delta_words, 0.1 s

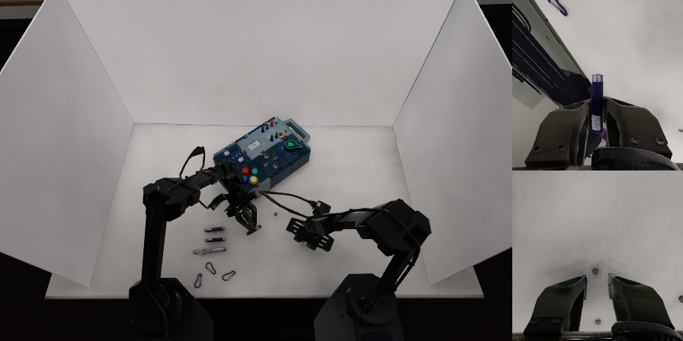R 142 1048 340, -11 99 5, -87 -13 47, 22. L -31 978 366, 38 59 -71, 41 59 70, 12. Camera 1078, -2 86 51, 100 2 0

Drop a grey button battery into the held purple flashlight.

R right 0 tipaway 0 close 1 L right 6 up 12 near 19 ccw 6 tipright 11 close 12
